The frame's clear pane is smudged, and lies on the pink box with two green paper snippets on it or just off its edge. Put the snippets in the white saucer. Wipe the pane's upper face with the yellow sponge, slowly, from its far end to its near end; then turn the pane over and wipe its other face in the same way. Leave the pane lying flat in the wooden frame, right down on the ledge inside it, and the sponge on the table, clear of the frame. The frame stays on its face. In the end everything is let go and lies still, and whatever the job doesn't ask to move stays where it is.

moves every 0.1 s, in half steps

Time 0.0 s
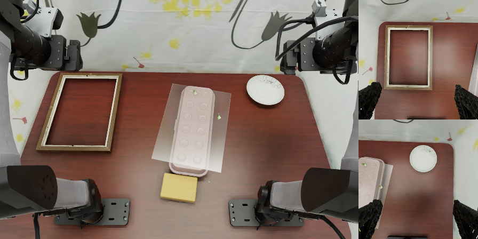C560 R573610351498588547600501503094 L432611353500589545600500500094

R487514500497498499460
R473530502496496500460
R443564502489492500464
R423580505489490498483
R410588505490492495491
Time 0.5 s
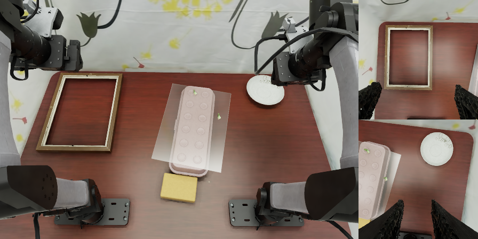C560 R561624350493594535599502513038 L432611353500589545600500500094

R412586511493494494500
R414588515494498496500
R415590519494500496500
R414596521492500496500
R413604524490498495500
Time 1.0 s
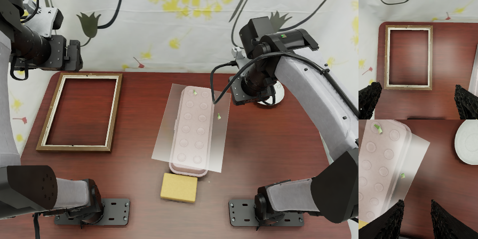C560 R541645349493597523597502524038 L432611353500589545600500500094

R429584522492500496500
R446560522497502499500
R473530519502506499500
R490514512504508499500
R500508506501508497500
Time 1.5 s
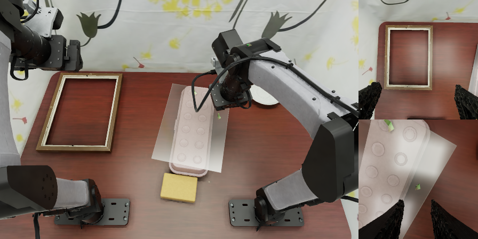C560 R532654351492598519597503525038 L432611353500589545600500500094

R503506503501506497500
R503508501
R503508501
R502506499
R502504499
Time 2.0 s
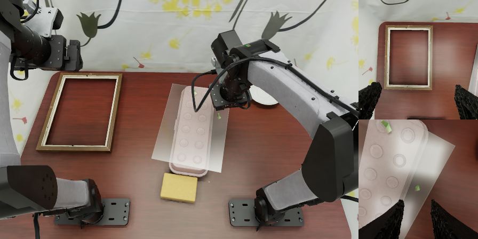C560 R533654352494598520597502523038 L432611353500589545600500500094

hold
hold
R500516500
R500530500
R499542503
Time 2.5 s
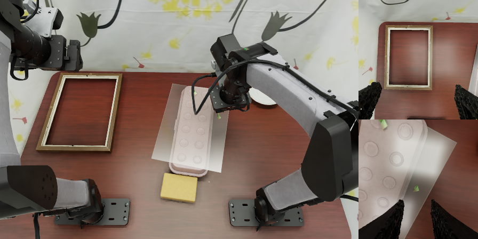C560 R533658351495598519597501523038 L432611353500589545600500500094

R496540506
R495532510
R493524511
R495520510
R495516510
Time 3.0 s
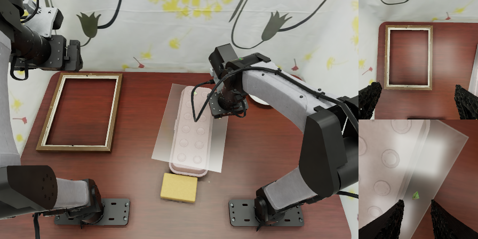C560 R533665351495598519597501523038 L432611353500589545600500500094

R496512508
R496510506
R497512503
R499512503
R497510503
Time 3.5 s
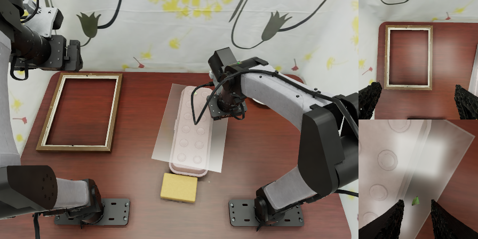C560 R533668352495598519597501523038 L432611353500589545600500500094

R497506503
R497504503
hold
hold
hold
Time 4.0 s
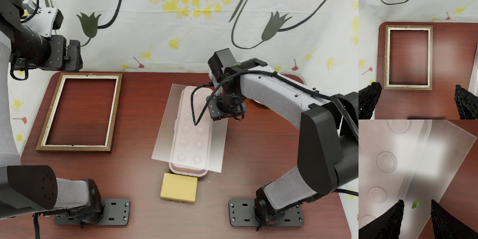C560 R533668352494598520597501523038 L432611353500589545600500500094

hold
R500500500500498500495
R500500500500498500495
R500500500500498500492
R500500500500498500492
R500500500500498500492
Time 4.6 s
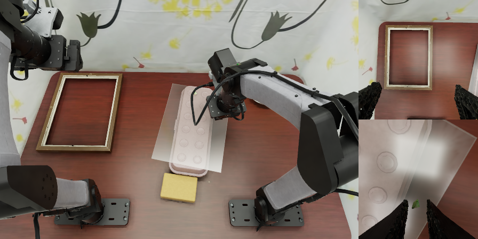C560 R533668352494598520597501523026 L432611353500589545600500500094

R500500500500498500492
R500500500500500500492
R499500498498500501492
R500500500498500501492
R500500500500500500493
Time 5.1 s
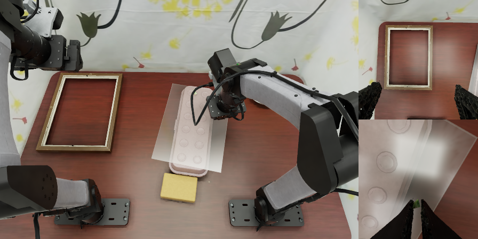C560 R533668352495598520597501523011 L432611353500589545600500500094

R500498500500500500494
R500496500500500500495
R500498500500500500495
R500498500500500500495
R500498500500500500495
R500476500500500500506
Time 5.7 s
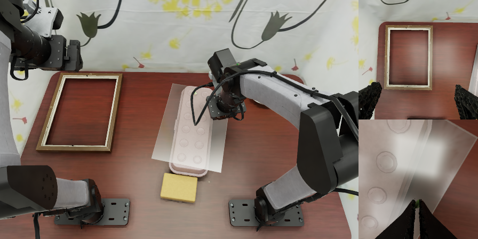C560 R533669352495598520597501523008 L432611353500589545600500500094

R501454502
R537448531501504502500
R575448560501508502500
R610474579498512501500
R620500582494510500500
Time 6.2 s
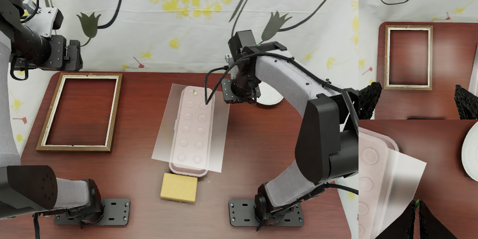C560 R543662362496597524599500516008 L432611353500589545600500500094

R613518580492504501500
R608516586495502504500
R606514591500502504500
R602514592501502504500
R578530573
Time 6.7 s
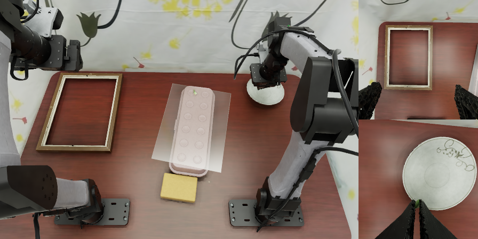C560 R571668381500598520600499505008 L432611353500589545600500500094

R559542557502498506500
R535550538500496506500
R526548542506496504500
R515532541510496505500
R512520538512496504500
